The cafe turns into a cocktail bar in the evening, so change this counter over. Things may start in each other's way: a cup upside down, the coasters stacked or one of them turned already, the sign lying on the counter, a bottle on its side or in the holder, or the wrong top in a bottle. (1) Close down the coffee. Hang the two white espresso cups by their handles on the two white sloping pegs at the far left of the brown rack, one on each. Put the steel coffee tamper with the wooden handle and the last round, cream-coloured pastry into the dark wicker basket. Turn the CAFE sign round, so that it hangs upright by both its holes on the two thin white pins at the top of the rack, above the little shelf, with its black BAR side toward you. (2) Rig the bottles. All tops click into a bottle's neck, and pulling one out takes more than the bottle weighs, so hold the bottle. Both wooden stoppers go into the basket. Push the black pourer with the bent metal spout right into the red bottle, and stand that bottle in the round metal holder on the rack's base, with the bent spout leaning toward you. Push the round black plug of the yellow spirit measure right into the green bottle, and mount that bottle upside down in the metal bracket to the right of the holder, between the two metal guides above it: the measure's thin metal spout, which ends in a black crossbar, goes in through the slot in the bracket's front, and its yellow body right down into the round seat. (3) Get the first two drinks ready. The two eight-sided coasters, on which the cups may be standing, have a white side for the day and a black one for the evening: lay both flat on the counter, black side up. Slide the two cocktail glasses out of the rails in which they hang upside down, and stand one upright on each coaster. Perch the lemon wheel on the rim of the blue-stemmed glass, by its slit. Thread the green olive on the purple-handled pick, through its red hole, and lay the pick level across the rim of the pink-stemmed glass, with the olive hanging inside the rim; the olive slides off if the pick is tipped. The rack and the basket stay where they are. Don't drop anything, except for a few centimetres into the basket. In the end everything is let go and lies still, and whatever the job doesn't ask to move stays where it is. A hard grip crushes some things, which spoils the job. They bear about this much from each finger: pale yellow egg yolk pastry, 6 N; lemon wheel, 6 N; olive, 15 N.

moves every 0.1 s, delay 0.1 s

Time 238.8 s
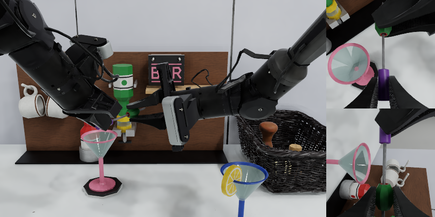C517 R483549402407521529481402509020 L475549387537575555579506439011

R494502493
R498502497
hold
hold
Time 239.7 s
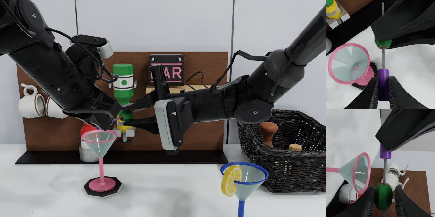C517 R481549399407521530481402509027 L475549387537575555579506439011

hold
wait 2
R508498498
R517496495
R525494492
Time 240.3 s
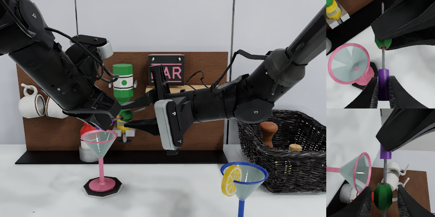C517 R482549399407522530480402509030 L475549387537575555579506439011

R530493491
R526494491 L492502503499500500490
R520495492 L485504507498500499490
R511497494 L475508511497500499490
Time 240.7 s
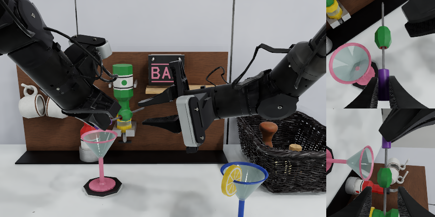C517 R491547397408522531480403510030 L474549388537575556579506440011

R505497495 L470511513495500499490
R501498497 L472512512495500498490
R501499497 L477511510496500498490
R501499498 L488512506498501498490
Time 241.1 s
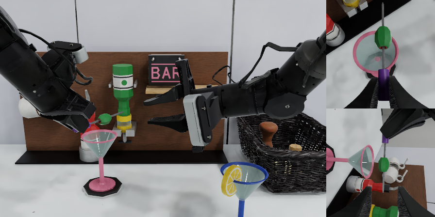C517 R493546396407522531480403510030 L463553392536576553581502442011

R501499498 L497512502
R500499498 L502509500
L502507498
L501505498
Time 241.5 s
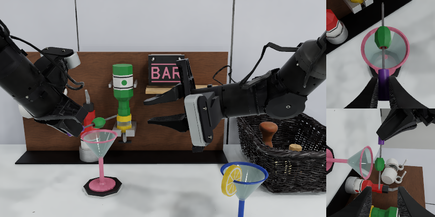C517 R493546396407522530480402509030 L461555394538576553581501441011

L501505498
L501504498
L501504498
L501504498
L500503499
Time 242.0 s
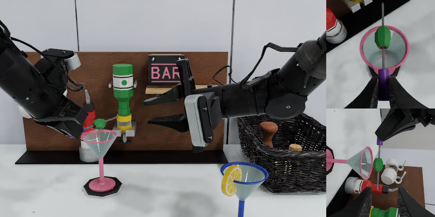C517 R493546395407521529480402509030 L461556394538576552581501441011

hold
hold
hold
hold
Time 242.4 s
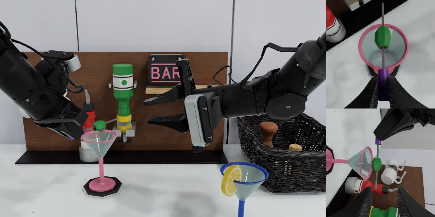C517 R493546395407521529480402509030 L461556394538576552580500441011

L500505499
L500510499
L500512499
L500511500
L500506501
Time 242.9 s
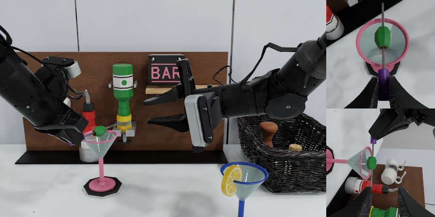C517 R493546395407521529480402509030 L461559393538577552580500441011

L500503501
hold
hold
hold
